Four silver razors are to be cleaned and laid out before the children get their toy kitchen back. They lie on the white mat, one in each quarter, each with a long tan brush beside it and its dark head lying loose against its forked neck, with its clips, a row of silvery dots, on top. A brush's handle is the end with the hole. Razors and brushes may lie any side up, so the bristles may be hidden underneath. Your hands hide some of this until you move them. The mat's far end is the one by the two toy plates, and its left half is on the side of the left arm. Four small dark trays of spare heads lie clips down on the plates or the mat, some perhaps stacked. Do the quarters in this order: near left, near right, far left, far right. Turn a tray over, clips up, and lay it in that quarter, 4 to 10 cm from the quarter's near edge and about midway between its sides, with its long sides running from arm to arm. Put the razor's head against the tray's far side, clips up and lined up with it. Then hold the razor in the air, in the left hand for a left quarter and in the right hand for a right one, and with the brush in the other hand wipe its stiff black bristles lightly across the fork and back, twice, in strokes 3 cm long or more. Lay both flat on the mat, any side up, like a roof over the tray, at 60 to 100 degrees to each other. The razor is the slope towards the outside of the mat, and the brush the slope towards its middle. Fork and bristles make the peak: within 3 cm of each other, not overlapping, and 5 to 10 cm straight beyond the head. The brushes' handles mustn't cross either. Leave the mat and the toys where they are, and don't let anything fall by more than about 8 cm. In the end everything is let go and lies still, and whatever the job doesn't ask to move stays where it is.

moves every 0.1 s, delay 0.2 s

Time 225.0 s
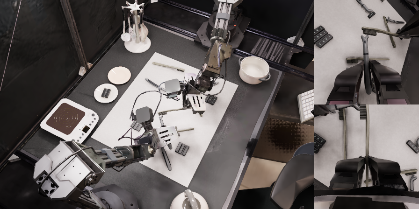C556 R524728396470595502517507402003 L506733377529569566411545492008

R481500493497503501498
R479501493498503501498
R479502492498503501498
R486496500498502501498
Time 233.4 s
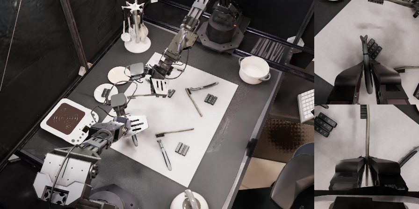C556 R492733417470595501509504400003 L473738383508589545403517484008

R497500500 L477501511495498511493
L483504510495497508493
L488506509496496505493
L493505507498497503493
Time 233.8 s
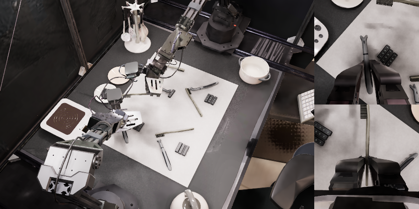C556 R490733417470595500508503400003 L466739386496592540402505480008

R499500502 L497506504498498501493
L499508502497498500493
L500508502
L500506502
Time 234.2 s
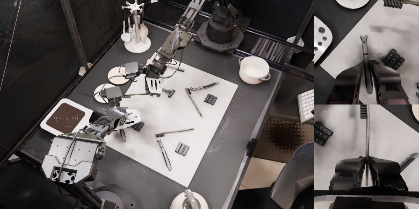C556 R490733417470595500508503400003 L464741387493593537403502478008

L499506502498499500493
L499507502498499501493
L499507501497499501493
L499505501
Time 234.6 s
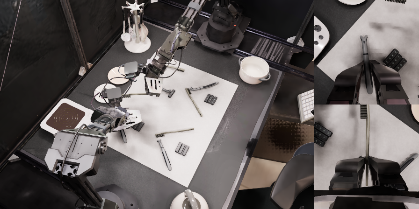C556 R490733417470595500508502400003 L464743387493594535403501477008

L500502501
hold
hold
hold
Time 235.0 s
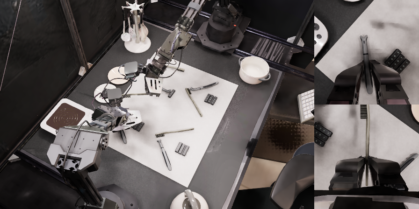C556 R489733417470595500508502400003 L464745387492594533403500476008

hold
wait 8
L500500500500500500514
L499500500500500500513
L500500500500501500510
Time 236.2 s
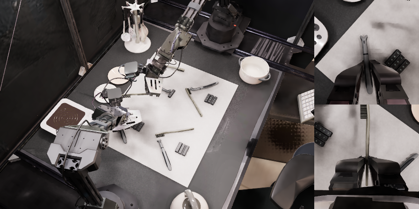C556 R489733417470595500508502400003 L464745387492594533403500476010

hold
hold
hold
hold
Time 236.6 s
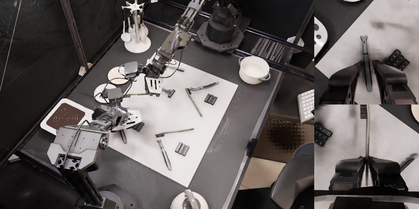C556 R489733417470595500508502400003 L464745387492594533403500476019

L498491496502496497500
L496484491503491495500
L489485501496496496506
L484492510488504499506
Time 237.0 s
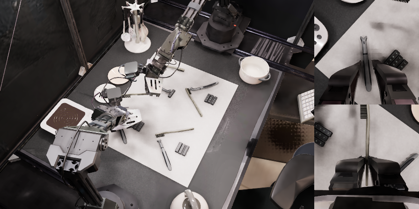C556 R489733417470595500508502400003 L464742387494594535404504473019

L483496524485508500510
L485497532484509499508
L490498528488508499505
R506494508 L489497530488509499507
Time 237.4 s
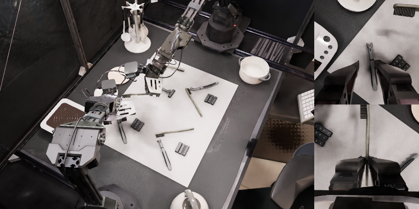C556 R489733417470595500508502400003 L459740394496598519402500482031

R514488515499498501498 L488496534487511500506
R514488515 L489496527490508500500
R508495509498496501498 L488496528490509500500
R502501505498494501498 L486495532489512501500
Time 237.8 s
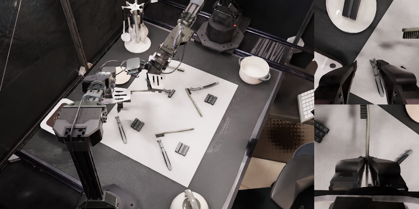C556 R492729421469595499508501400003 L455740404498600505400498495037

R501503502498495501498 L488495525491510501500
R491510492499497501498 L490494522493508500500
R481516482499498501498 L490494524494507500500
R476520477 L490494525494507500500
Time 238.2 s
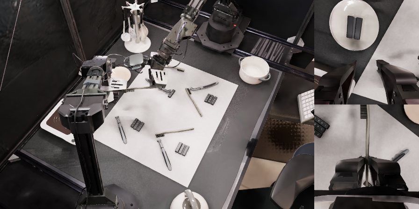C556 R493729422468595494514499401003 L451740413498600493400498509037

R474522473499498501498 L491495526496507501500
R474522472 L492494526497507501500
R478520475499498501498 L494494522498505501500
R485520483500499500498 L495497517499504500500
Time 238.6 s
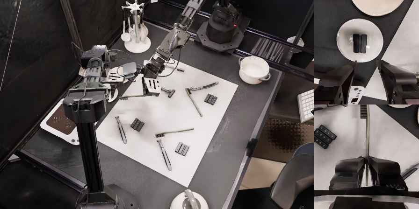C556 R485736414467594493516498401003 L448740422496599486402499518037

R491521489501499499498 L497499514
R495516493 L498497509
R496515496501499499498 L499498507501501500500
R496515497501500499498 L498499506500501500500
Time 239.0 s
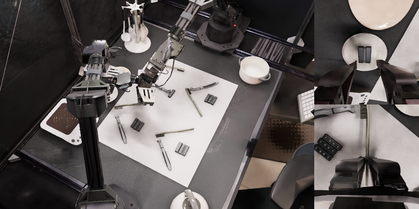C556 R482741410468594494517499401003 L447742427496599484402500522037

R497514497 L498498505
R497509497 L499498504500501500500
R497506497 L499498504
R497504497 L500500503
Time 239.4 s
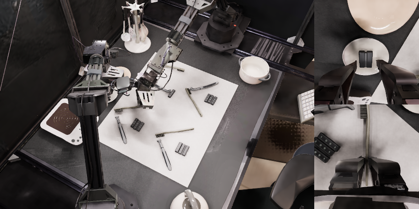C556 R481745410469595494517500402003 L447744428496598482403500523037

R497503497 L500499504501500500500
R497503497 L500500503
R498504497 L499498504501500500500
R499502497 L499497503
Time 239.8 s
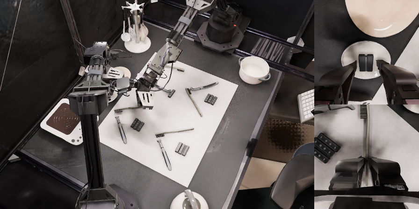C556 R481745410469595494517500401003 L447747428496598481403501524037

R499501498 L499497502
L500497501
L499496501
L500497501
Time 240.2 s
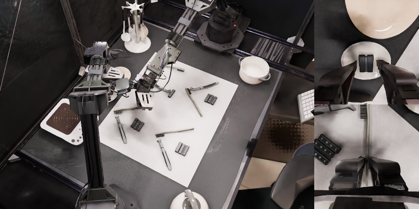C556 R481746409469595494517500401003 L447747429496598482403501524037

L499496501
L499496501
L500497501
L500497501
L500497501
L500497501
L500497501
L499497501
L499497501
L500497500
L499497500
hold
L500498500
L501497500
L502498501
hold
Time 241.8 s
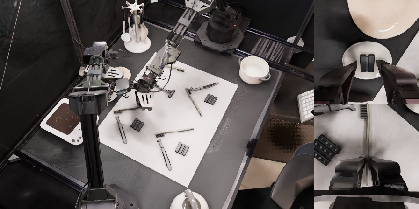C556 R481746409469595494517500401003 L446747429496598482403500524037

hold
hold
R500499500501500500514 L500500500499500500463
R501500500501500500513 L500500500499500500463
R501500500500499500509 L500500500500500500475
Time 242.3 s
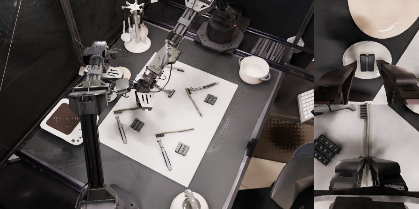C556 R481746409469595495517500401005 L446746429496598482403501524026

L500502501500500500475
L500502500500500500475
hold
R501490498498500501500 L500491502503501501490
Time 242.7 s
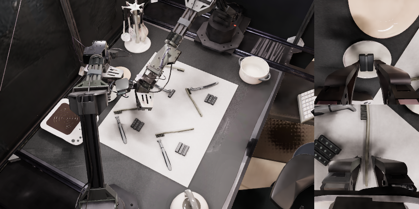C556 R480746409469595494517500401014 L446746429496598482403500524026

R501479496495501502500 L500481505505502501490
R508473491490497503500 L505475506511503504490
R514470486487492503500 L511475506516503506490
R521474485487487504500 L519478503519503507490
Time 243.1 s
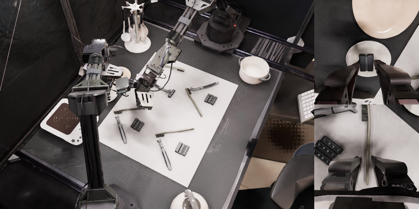C556 R481742408467594490518496402014 L445742431494599488403497524026

R527478484488484505500 L524481500520504507490
R531480484488483506500 L526484495520504505490
R533481484488482506500 L526486492520504504490
R533483487489483507500 L524487490521503502490
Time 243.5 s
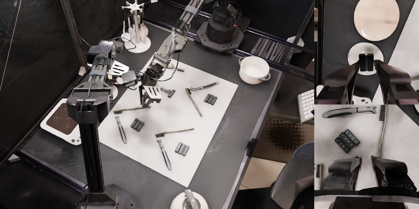C556 R488735403466589471535483408014 L452734432486598513404483524026

R533483487489484507500 L524488490521504501490
R532484487489485508500 L524490490520505499490
R532483487489485509500 L525494489519505497490
R527485490489487510500 L525497489518506495490
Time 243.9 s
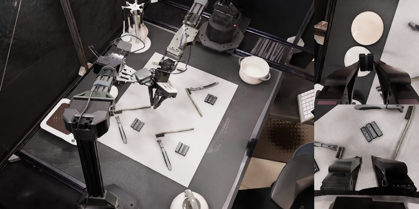C556 R498730399466581453555476420014 L460727429486591540405476520026

R523487494488488511500 L526499488517506494490
R519490499489490513500 L526500487516506492490
R517491502490492514500 L526502487515507491490
R517493503492492515500 L525502486514507489490
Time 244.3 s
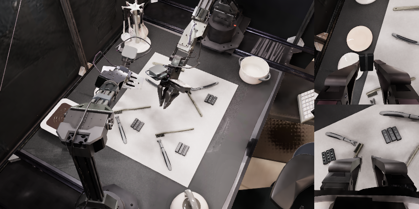C556 R505725397464569437570476433014 L468724427495580560404480519026

R517494504493492517500 L526503486513507488490
R517494504494493518500 L526502486512507486490
R517495505494495518500 L526503485511507485490
R517499506496496518500 L525507484509508484490
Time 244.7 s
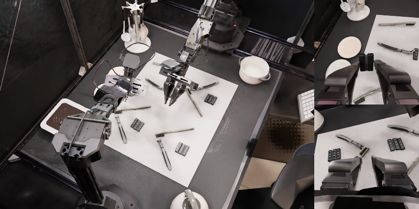C556 R510722398458555427581487443014 L476721423510566575403490522026

R517504507498496518500 L525511483507509484490
R515505509500497519500 L523511484505509482490
R511505511502498519500 L521510484504508481490
R505509514503500518516 L519513484502508481490
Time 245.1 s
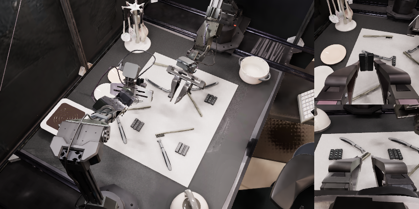C556 R514720399451540423586506449014 L485719420530550581405508531026

R500513518505502517516 L518515483500508481490
R497514520506504517521 L517516484498507482490
R496514521507504517513 L515518485496507482490
R497514520508504516517 L516516488496508482490
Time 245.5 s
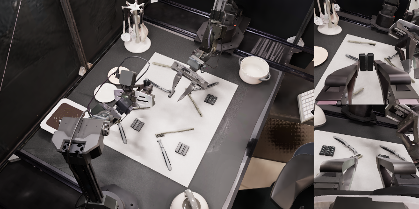C556 R514721404442530425581528448035 L492719416548536580413528540026

R497515520509504515512 L515515489496508482490
R499514517509503515509 L516515489496509481490
R499515516509503514500 L516515488496509480490
R500515515509503512500 L515516490494509480490
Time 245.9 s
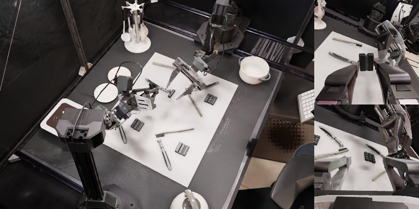C556 R512723410433523429570549449054 L498720413563525574426549547026

R500515514509503510500 L514516492493509480490
R500512510507502508500 L513520498493507486490
R499509507505502506500 L512522504494505492490
R500508505503501503500 L509518504496503496490
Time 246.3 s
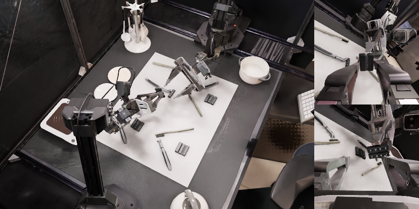C556 R510724413428518433560563451055 L503723411575513565445567550026

R500509505504501504500 L505514500497502499490
R499510506506502506500 L505511497
R497511503505502504500 L503510496
R496510498502502502500 L503509496
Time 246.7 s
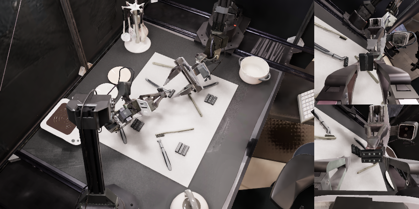C556 R509725414425516436555569453055 L504725413576511564448569550026

R495508495 L503510496
R496507497 L503507497
R496506498 L501505498
R494506497 L500503498
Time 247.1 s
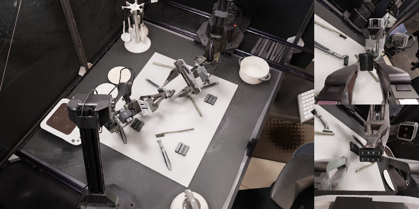C556 R508727413424515437553571454055 L505727413576512563448570549026

R492505496500502500500
R492506497
R495506499
R496506501
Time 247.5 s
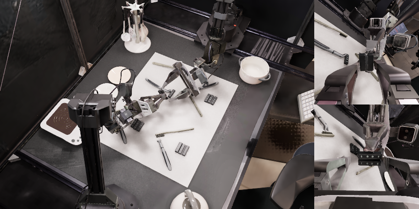C556 R506727411424515437553571453055 L505728413577513563448570549026

R497505502
R498505503
R498505502
R498505503
R498504503
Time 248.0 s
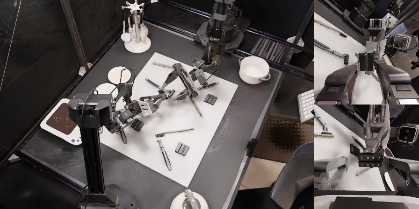C556 R506728411424515437552571453055 L505728413577513563448570549026

R499502501
hold
hold
hold
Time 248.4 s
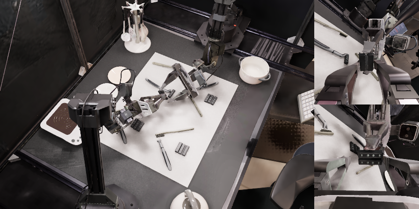C556 R505729411423515438552571453055 L505728413577513563448570549026

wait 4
R501500500500500500460
R500500500500500500460
R500502500500500499460 L498498503
R501501500500500499460 L498498502
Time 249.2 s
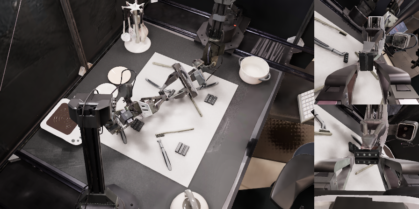C556 R505728411423514438552571452041 L505728412577513562448570549026

R501502500500500499460 L498498503
R500501500500500500460 L498498503
L500498502
L500498502
L500498502
hold
L500498502
L500498502
L500498501
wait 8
L500498501500500499516
L500498501500500499516
L500499501501500500513
